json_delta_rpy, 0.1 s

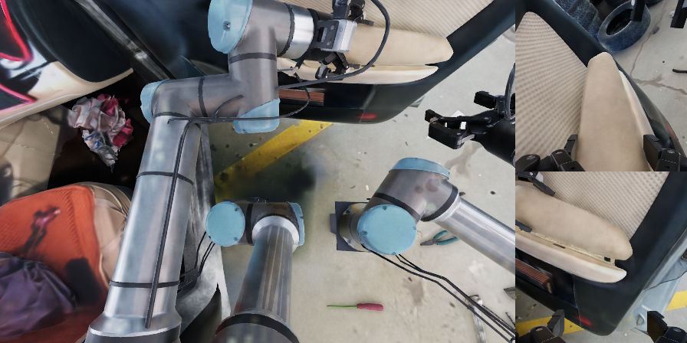R 251 -294 755, 73 22 -64, 33 -94 5, 87. L 381 -124 789, 30 -74 -60, -75 21 -63, 72. Camera 24 6 1220, 20 18 -96, 3 -98 -18

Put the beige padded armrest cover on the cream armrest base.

{"left": {"position": {"x": 0.7, "y": -0.1, "z": -1.0}, "grip": 0.58}}
